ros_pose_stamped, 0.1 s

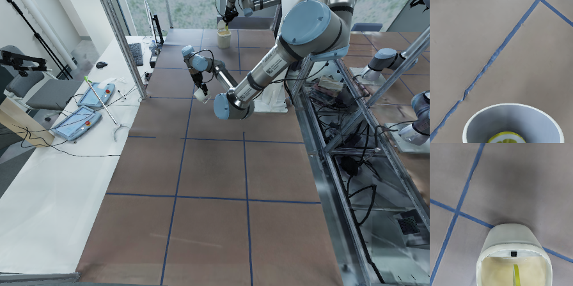R 333 -780 226, 11 -23 -97, 91 42 0, 4. L 500 72 131, -24 6 -97, -57 80 19, 81. Camera 376 1122 1023, 2 -57 -82, -100 -4 0
right_pose: {position: {x: 0.3326, y: -0.7803, z: 0.2262}, orientation: {x: 0.533, y: 0.836, z: -0.069, w: 0.112}}
right_gripper: {position: 0.0043}
left_pose: {position: {x: 0.5002, y: 0.0723, z: 0.1307}, orientation: {x: 0.309, y: -0.943, z: -0.065, w: 0.108}}
left_gripper: {position: 0.0809}

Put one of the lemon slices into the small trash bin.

right_pose: {position: {x: 0.3369, y: -0.7876, z: 0.2115}, orientation: {x: 0.533, y: 0.836, z: -0.069, w: 0.111}}
right_gripper: {position: 0.0000}
left_pose: {position: {x: 0.5040, y: 0.0697, z: 0.1289}, orientation: {x: 0.211, y: -0.969, z: -0.077, w: 0.106}}
left_gripper: {position: 0.0404}
